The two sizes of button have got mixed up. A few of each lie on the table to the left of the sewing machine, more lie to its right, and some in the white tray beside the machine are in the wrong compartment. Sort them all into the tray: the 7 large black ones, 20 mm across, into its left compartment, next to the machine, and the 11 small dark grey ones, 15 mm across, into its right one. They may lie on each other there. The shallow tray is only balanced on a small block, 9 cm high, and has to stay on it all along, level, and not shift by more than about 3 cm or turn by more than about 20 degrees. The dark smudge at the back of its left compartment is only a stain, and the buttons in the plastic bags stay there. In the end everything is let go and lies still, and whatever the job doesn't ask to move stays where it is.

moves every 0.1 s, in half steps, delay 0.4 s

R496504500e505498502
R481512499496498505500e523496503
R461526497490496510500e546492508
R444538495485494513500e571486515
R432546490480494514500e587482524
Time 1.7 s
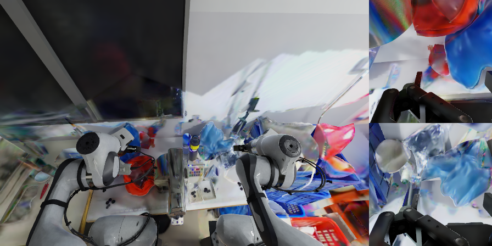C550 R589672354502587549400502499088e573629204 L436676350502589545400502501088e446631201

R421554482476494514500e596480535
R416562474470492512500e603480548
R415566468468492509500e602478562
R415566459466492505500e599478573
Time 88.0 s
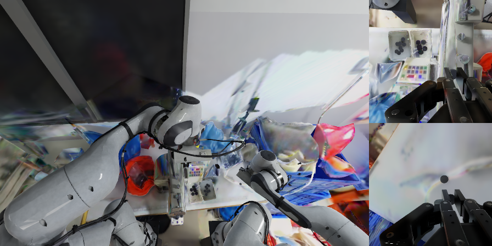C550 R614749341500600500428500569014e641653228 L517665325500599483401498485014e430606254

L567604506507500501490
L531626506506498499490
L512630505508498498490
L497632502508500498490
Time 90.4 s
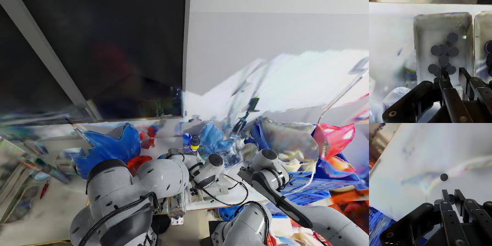C550 R614749341500600500428500569014e641654227 L544737326500600500401500485021e462604272

Re503510498 L497490502
Re503510498 L498508501
L499506503
hold
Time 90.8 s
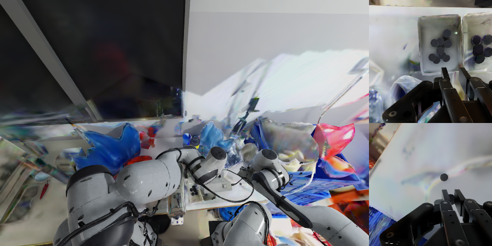C550 R614749341500600500428500569014e641654227 L544722326500600500401500485021e455603268

hold
hold
hold
hold
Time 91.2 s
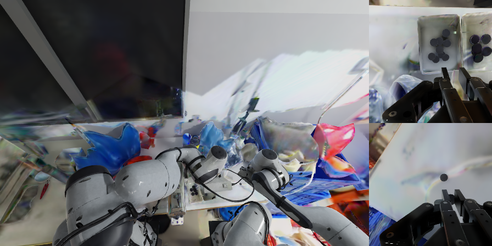C550 R614749341500600500428500569014e641655227 L543723326500600500401500485021e454602267

R480494493497494499490 L502474499500500500506
R460486486496488500490 L502448499500502500506
R435472475491480500490 L502408499500502500505
R426464471489476501490 L504392500
R410458466487472501490 L500376500498504501500
R400454465485470502490 L495370498
R396452462484468504490 L464376493498506501500
R397450464485468506490 L436386488498506501500
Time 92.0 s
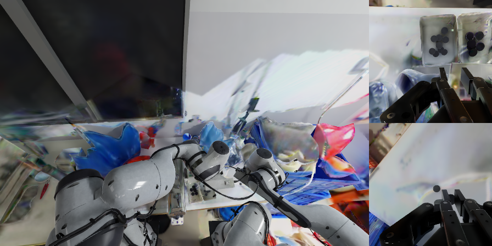C550 R602745336500600495419503559014e642653230 L544707327501600501401501486028e449602264

R395458465486468508490 L399420484
R393464464487468510490 L382444482500504500500
R388480472491466517490 L371480479
R388490476492466523490 L369494475500506500500
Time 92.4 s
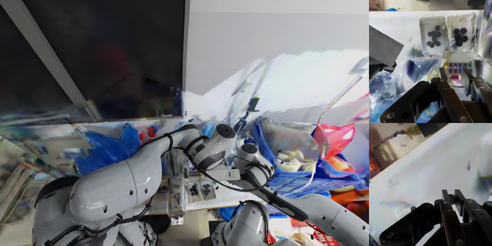C550 R581736329500599485408505538014e645651241 L537682325500600500401500490028e437604257

R401510483496470525490 L367500476
R413524485497474523490 L368498478499504498500
R445538492500484516490 L366498479
R470544496500492509490 L366502479500504500500
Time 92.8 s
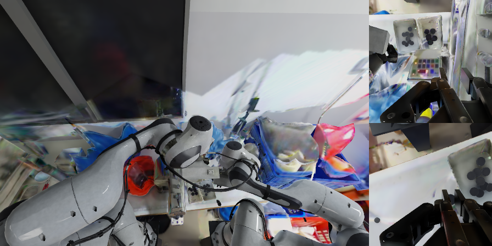C550 R557732323493597478401496513014e649651257 L511674321499600500400500492028e419611245

R494532501 L367512481
R497518499 L368520482500504500500
R500504500500500500514 L369532487501506497500
R500502500500500500508 L371536488
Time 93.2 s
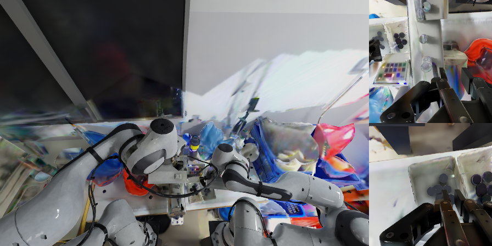C550 R545738321485596476401485500014e650653268 L483673317500600500400500494028e403626232

R500500500500500500508e506516503 L375548490502504499500
Re507518505 L377556494
R499488498 L381562496503504501500
R500476500 L382564498502506499500
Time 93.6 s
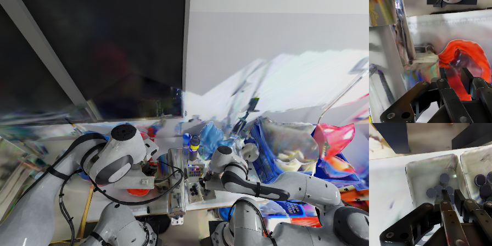C550 R544741321485596476401484500022e651653269 L456679314500600501400500496028e395645218

R502446499 L382566498e543560439
R501424497 L381568496502504499500e559536437
R503416496 L378566495
R503422496 L382566495504504500500
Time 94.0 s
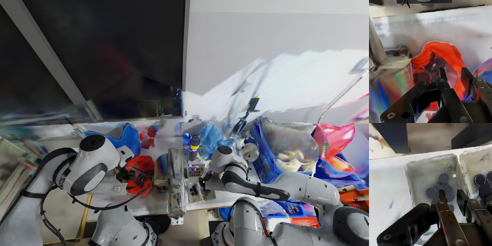C550 R544739321485596476401484500022e651655269 L430691313500600502400500499028e396661206

R503456496 L391574502508506498500e548520466
R503484496 L394580507512506498500e555508467
R500502496 L401596499522502502500
Re507518508 L414608494531502501500
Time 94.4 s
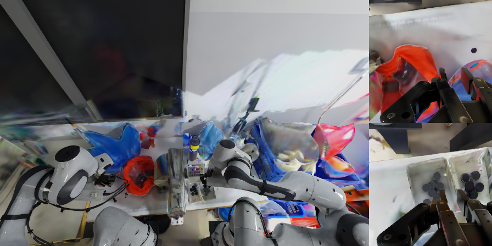C550 R544724321484596476401484500022e652656267 L405704311499600504400499500028e406670195

Re508520509 L445626504545504498500e621596450
L455632505551502497500e643580461
L470616496547500499500
L489600497543502499500
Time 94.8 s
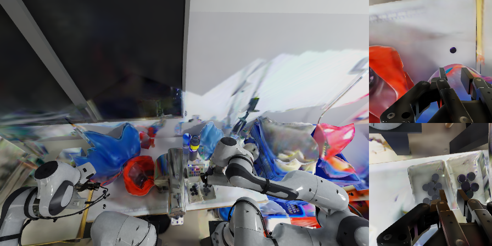C550 R544722321485596476401484500022e652656267 L385722312499598518400499502028e421679188

L497572511532502500500e561512498
L493556508523500501500e523472496
L495526498507500501500
L500508500
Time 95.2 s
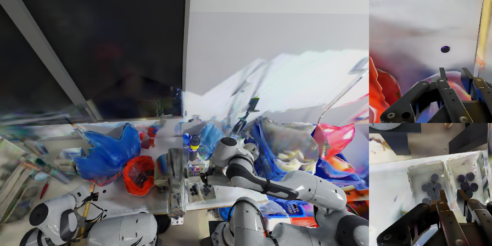C550 R544722321484596476401484500022e653658268 L378745312502587550400500503028e444692182

L502500503
hold
hold
hold
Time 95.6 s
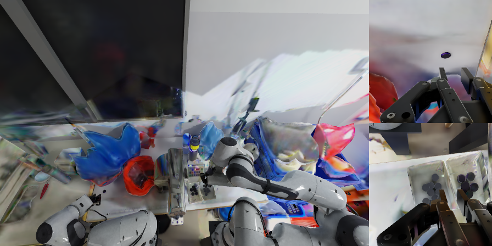C550 R544722321485596476401484500022e653658268 L378752313501581559400499503028e451692182

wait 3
R520508503498500497500 L499536526
R542514506498498492500 L499570551
R571526513496498489500 L499572560e395492509
R586532514497498486500 L494548547e405474510
R599540517498502485500 L493524516
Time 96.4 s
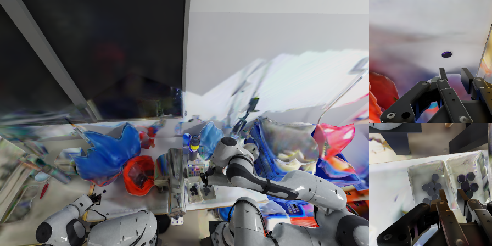C550 R546722321486596475401485500022e652658267 L378754313502581558400500503028e446693182

R604544522501506486500 L499516507
R607550527508512489500 L502510508e475472505
R602552530512516493500 L500510504e463454507
R597554530517520497500 L498506505
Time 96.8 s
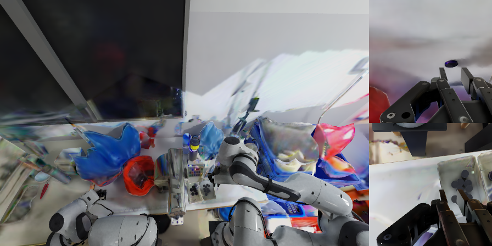C550 R563728324496596473400496500022e652658259 L377765322502582558400500504028e432692183

R594556532520522498500 L499506507
R595558534520522498500 L502506503e484484504
R592558533520522498500 L501506497e487474505
R582550532518520499500
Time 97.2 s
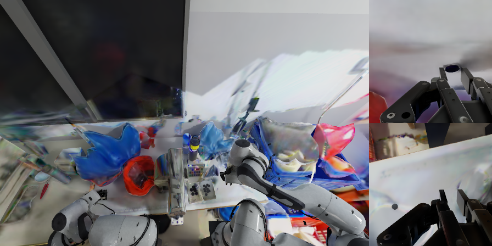C550 R585738330501598481401503513022e650659245 L377767323502582558400500503028e427686184

R573544528516518500500 L502500503
R551532522513512502500
R537524516508508502500 Le493484504
R514512508e498502497 Le489484504
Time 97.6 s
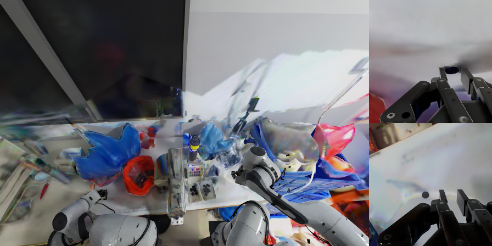C550 R605749337501600494405502530022e646664231 L377768323502581558400500503028e424683185

R502504503
R496500500
R497500499
hold
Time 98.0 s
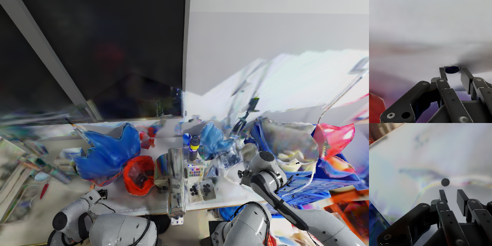C550 R614754340500600500407500537022e645667226 L377768324502581559400500503028e423681186

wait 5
R499536498 L499502503
R498570497 L500504504
R498574501 L500504504
R497552504 L499504503
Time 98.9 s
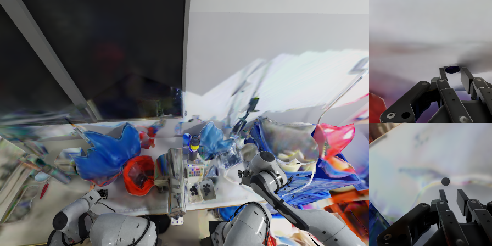C550 R613754340500600500407500536022e645667227 L378768324502581558400500503028e422680186

R502528503 L500504500e491490505
R499520503 L500504500e491488505
R502510503 L500504500
R500508504 L499504498
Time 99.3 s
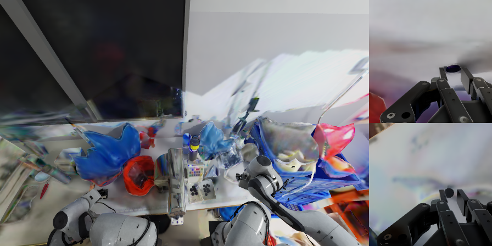C550 R613766339500600500407500536022e646668228 L378768324502581559400500503028e421680187

R500506504 L499504498
R500504504 L499504498
R500502504500500500478 L499504498
R499502503500500500478 L498504497
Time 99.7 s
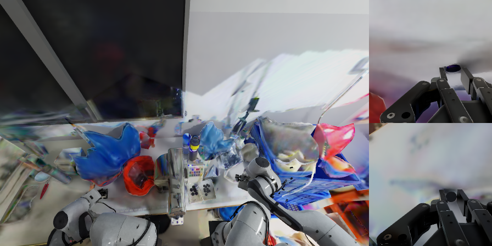C550 R613768339500600500407500536022e647669229 L378768325502581559400500503028e420678187

R499502503500500500482 L499504498
R500502500500500500486 L499504498
R500502500500500500486 L499504498
R500500500500500500486 L499504498
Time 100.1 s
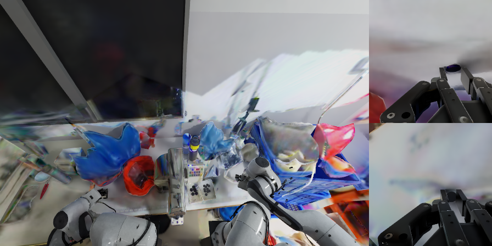C550 R613769339500600500407500536014e647669229 L378768325502581559400500503028e420678187

Re499492503 L499504498
L499504498e495492503
R500488500 L499504498e495490503
R500474500 L499504498
R503446501 L501504497
R503426498 L501504497
R503414496 L500504496
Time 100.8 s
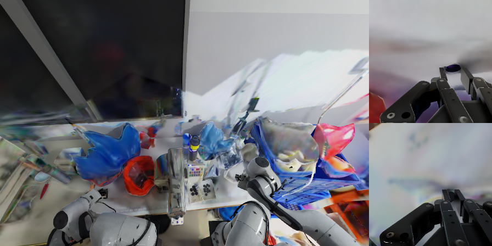C550 R613768340500600500407499536014e647669229 L378768325502581559400500503028e420678187

R501414497 L500504496
R501448497 L501504497
R501482497 L501504497
R499504498 L501504497
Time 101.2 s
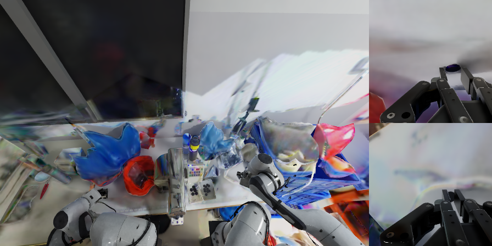C550 R613756341500600501407499537014e645666227 L378768325502581559400500503028e419678187

R500500500500500500493 L501504497
L501504497
L501504497
R500500500 L500500500
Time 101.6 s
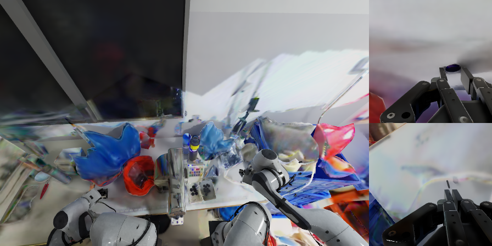C550 R614749340500600500407500537000e644664226 L378768325502581559400500503028e419678187

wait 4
R494524501500500500522 L500500496
R486548503500500500522 L501500493
R482562505502500499519 L502500495502500499472
R485556506502500499509 L503502496502500499472
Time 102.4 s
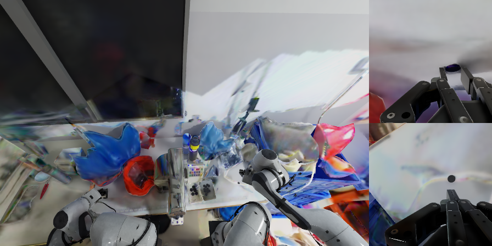C550 R613749340500600500407500537000e644664227 L378768325502581559400500503028e419677187

R493540504 L503502498502500499474
R495528503 L503502498500502500483
R498530501 L503502498500502500483
R499540498 L503502498500500500483
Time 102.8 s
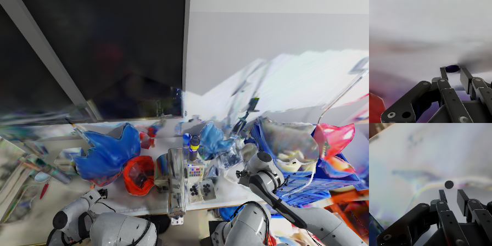C550 R610759341500600500407500537023e646666229 L377768324502581559400500503017e419677187

R500534500
R501520502
R499510503 L503488489
R501508502 L503474477
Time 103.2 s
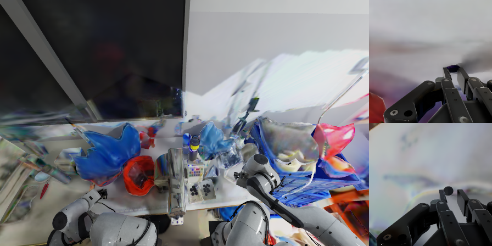C550 R610766341500600500407500537023e648667232 L377768324502581559400500503017e420677187

R501506502 L501444458
L503424443
R500502500500500500478e500490504 L504412434
R498502501500500500478e500490504 L506410433
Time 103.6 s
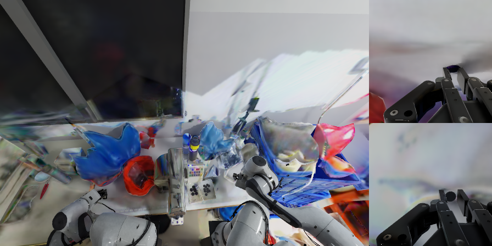C550 R610769341500600500407500537023e648668233 L377767322502581559400500503017e424674186

R500502500500500500481 L505444460
R498502501500500500486 L504480491
R500500500500500500486 L502500515
R500500500500500500486 L496498514
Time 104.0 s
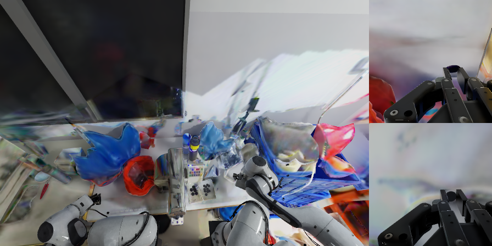C550 R610769341500600500407500537014e648668233 L377751310501581559400500502017e440665184

L497496502e504516495
L501496497e516518496
R500488500 L503496501
R500474500
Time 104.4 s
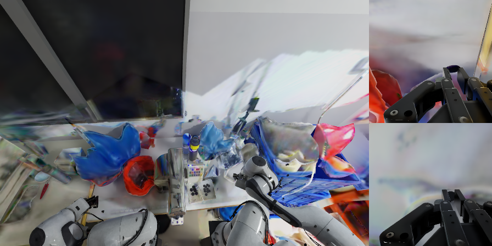C550 R610769341500600500407500537014e648667233 L377749309503581559400501504017e448664184

R501444502 L497500504
R503426498
R505414497
R505414497
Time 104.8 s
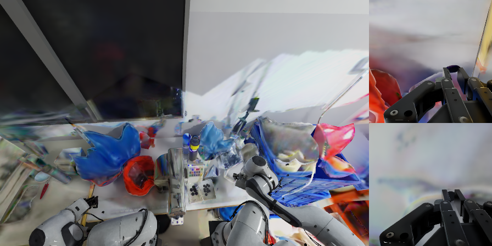C550 R609767342500600501407499537014e648666233 L377748309502581559400500503017e449666183

R503448496 Le505514497
R500482496 Le505514497
R501504497
hold
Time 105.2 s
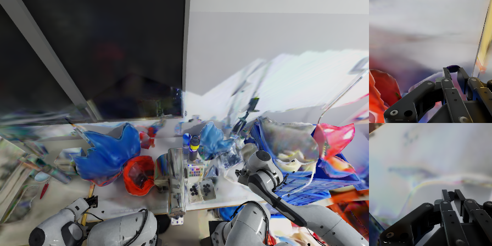C550 R610751343500600501407500537014e646663230 L377748309502581559400500503017e448666183

hold
hold
hold
hold
